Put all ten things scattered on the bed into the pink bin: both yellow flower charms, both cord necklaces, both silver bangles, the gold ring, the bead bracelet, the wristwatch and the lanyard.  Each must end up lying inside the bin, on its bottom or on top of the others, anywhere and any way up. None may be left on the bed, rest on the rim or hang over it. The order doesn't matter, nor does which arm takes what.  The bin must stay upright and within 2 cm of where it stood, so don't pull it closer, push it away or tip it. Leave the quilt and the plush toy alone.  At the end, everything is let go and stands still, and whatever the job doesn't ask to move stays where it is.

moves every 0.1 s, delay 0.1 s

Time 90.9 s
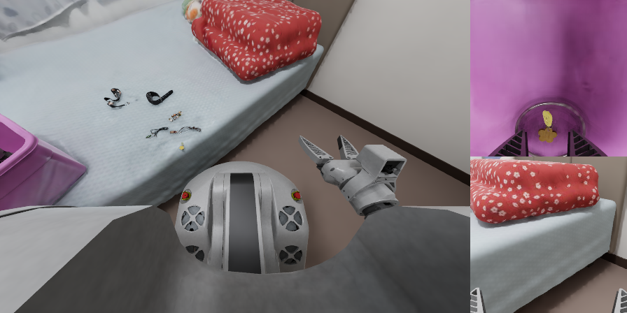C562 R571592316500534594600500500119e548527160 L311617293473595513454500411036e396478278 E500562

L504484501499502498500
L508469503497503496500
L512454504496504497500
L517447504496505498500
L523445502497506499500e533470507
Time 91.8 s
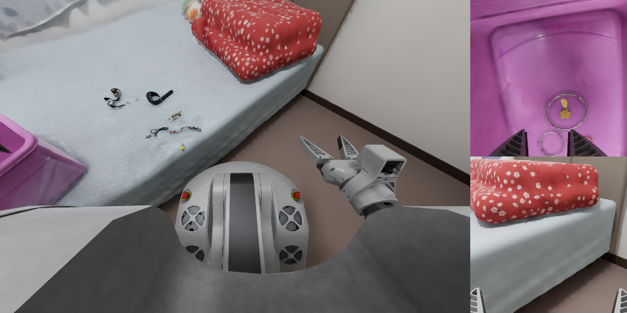C562 R571592316500534594600500500119e548527160 L327584294479597509442496418036e414461279 E500562

L540460500498508500500
L537468502498507500500e539482496
L533476502498506500500e535488499
L532484502497506500500
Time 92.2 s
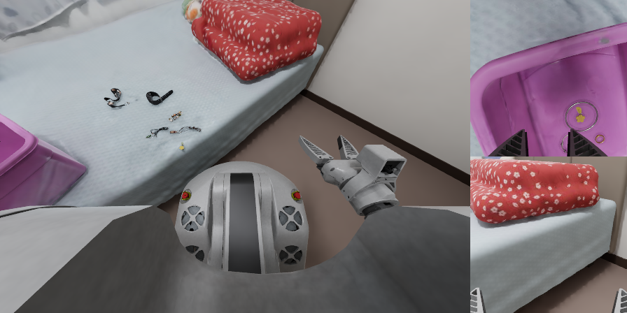C562 R571592316500534594600500500119e548527160 L342570295481598509434494425036e429451275 E500562

L533487503497506499500
L534491505497506499500
L535494506497506499500
L535498507497506499500e531500505
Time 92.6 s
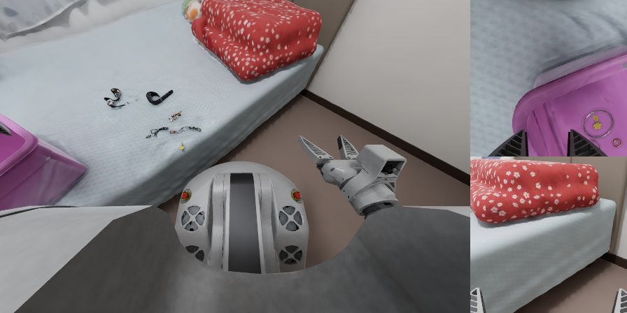C562 R571592316500534594600500500119e548527160 L356566297482598506428491431036e441449275 E500562

L534500507497505499500e530502506
L533504508496506499500
L534506508496506499500
L533509508497505498500
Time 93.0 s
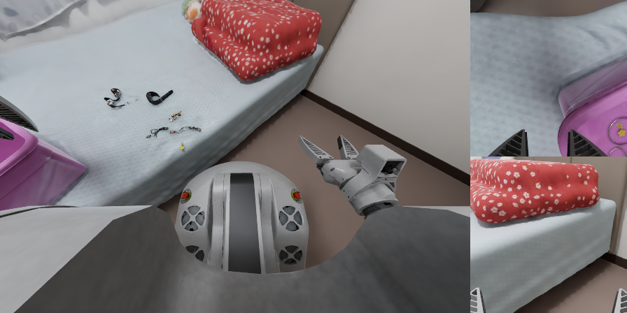C562 R571592316500534594600500500119e548527160 L370567301484599504422490439036e451449276 E500562

L531510508497505498500
L531511508496506498500
L531512508496506498500
L531514508496505498500e506501499
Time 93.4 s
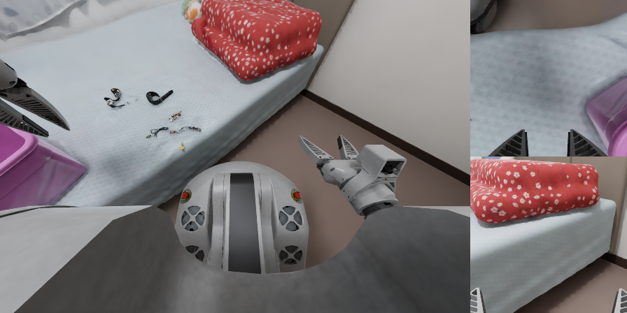C562 R571592316500534594600500500119e548527160 L383571306487599501416490446036e458450278 E500562

L531515508496505497500e503500498
L530514508497505497500
L529515509497506497500
L528516508496506498500
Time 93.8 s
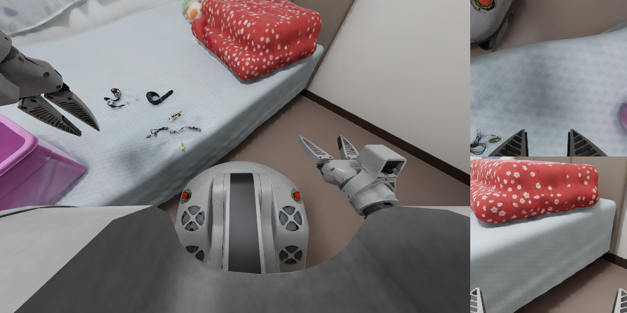C562 R571592316500534594600500500119e548527160 L396577310491600497412491454036e461451279 E500562

L528517510496505498500e500503505
L528517510496505498505e496501504
L529517510497505496505
L528517509497506497500
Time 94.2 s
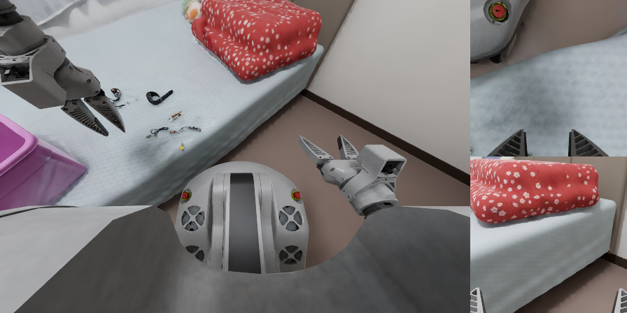C562 R571592316500534594600500500119e548527160 L408584315494600493408491462039e462453281 E500562

L528518509497506497500
L527518511497506497500e501508512
L527518512497505497500e499509513
L527518510497505498500
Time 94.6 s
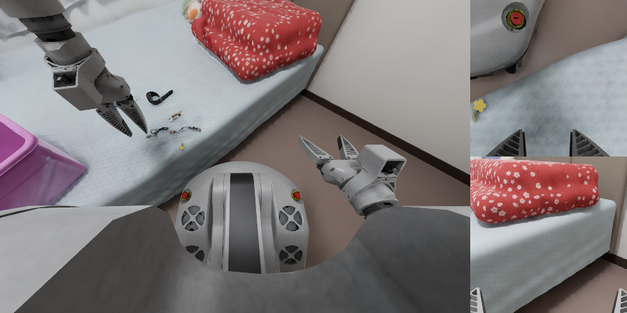C562 R571592316500534594600500500119e548527160 L420591320497599489405494470040e464456286 E500562

L527519509496506498500
L526519509496506498500
L524517508496505497500
L515511505498503498500
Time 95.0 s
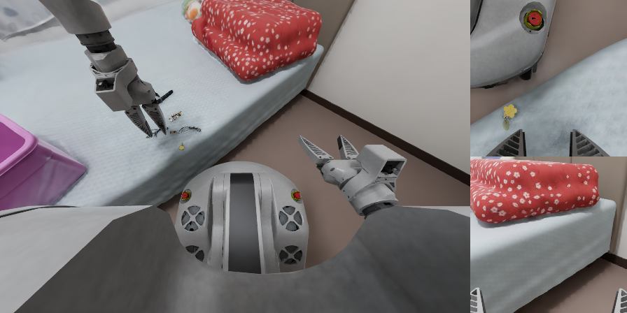C562 R571592316500534594600500500119e548527160 L431599324500599485402497478040e466461291 E500562

L513509504498502499500
L514509505498503499500
L513509504498503499500
L510507503
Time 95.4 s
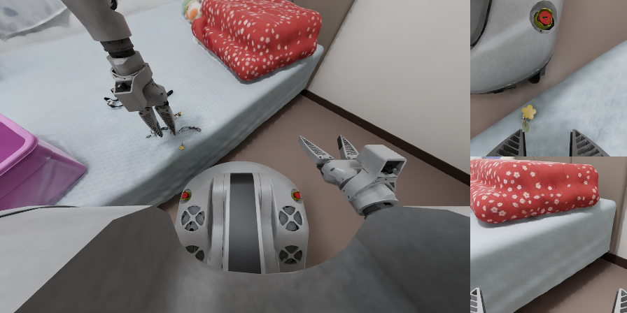C562 R571592316500534594600500500119e548527160 L437603326501598483402498482040e468465295 E500562

L508506502499501499500
L506505501499502499500
L505504501
L504503501
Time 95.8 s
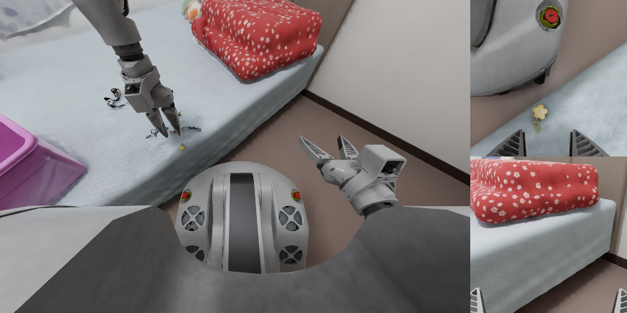C562 R571592316500534594600500500119e548527160 L440605327502598482401499484040e469467296 E500562

L504502501499501500500
L504502502
L504503501499501499500
L503502500
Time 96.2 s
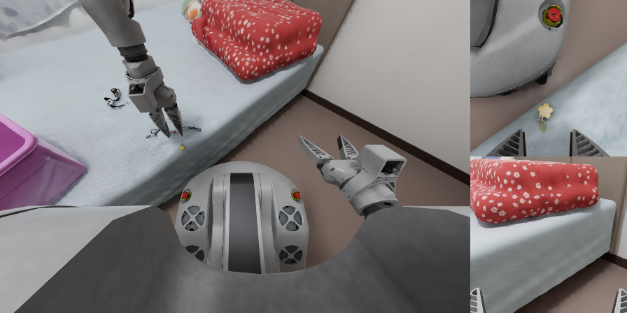C562 R571592316500534594600500500119e548527160 L442606328502598481401499486040e469468297 E500562

hold
hold
hold
hold
hold
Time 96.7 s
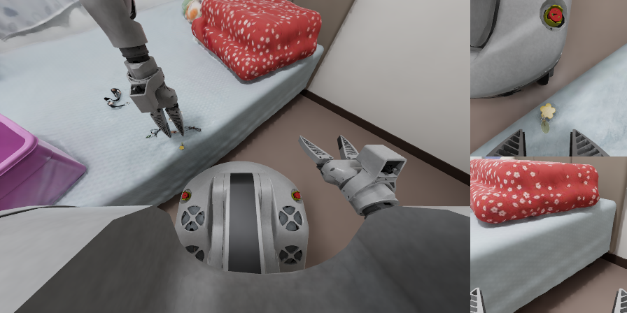C562 R571592316500534594600500500119e548527160 L442606328503598481401500486040e469468297 E500562

hold
L502504491500499500500
L503507483500497500500
L503514483500495500500
L500517488500494501500
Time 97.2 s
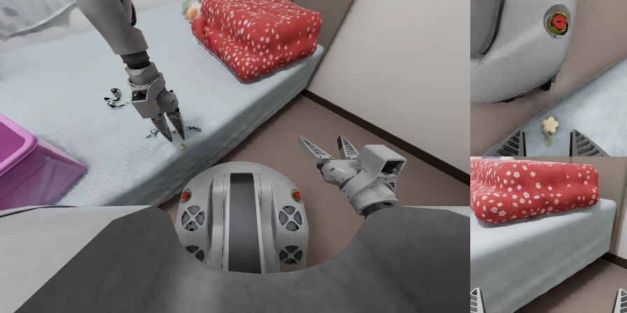C562 R571592316500534594600500500119e548527160 L444609324504598480401501483040e470468297 E500562

L498517490500495501500
L497511494
L497509498
L498510500e493501503
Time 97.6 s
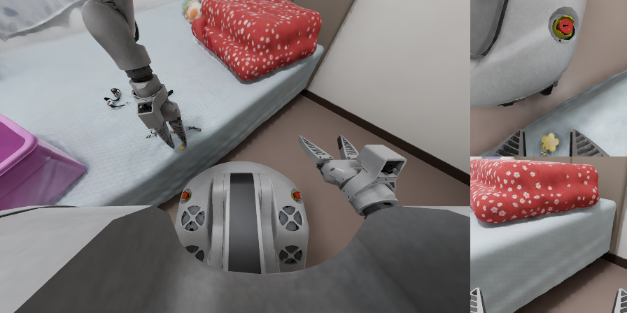C562 R571592316500534594600500500119e548527160 L444614321505598480402501478040e471469298 E500562

L498510500e493500503
L500509500
L500507500
L500506500
